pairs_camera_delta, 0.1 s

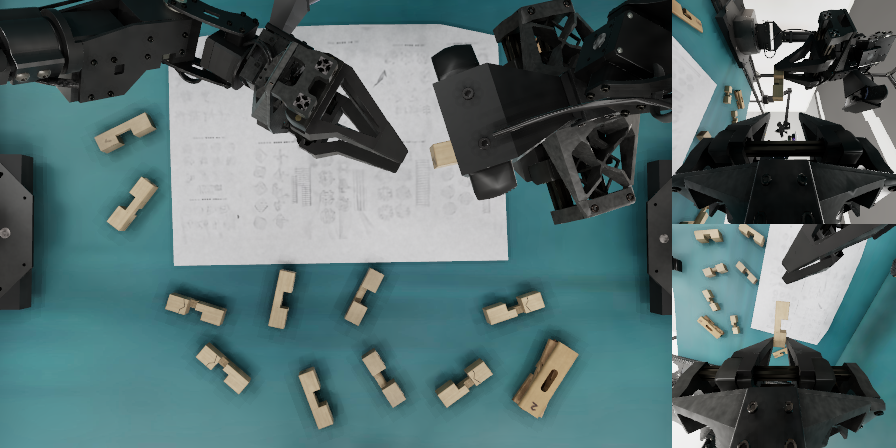R 145 -72 471, -23 11 97, -29 -96 5, 19. L 42 -62 466, 87 50 -2, 0 -3 -100, 49. Camera 698, 0 -2 -100

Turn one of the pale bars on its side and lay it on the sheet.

R: position x=-13 y=-5 z=-9 rotation rx=+0.4 ry=-0.9 rz=+1.7 grip=-19 | L: position x=+0 y=+0 z=+0 grip=-1
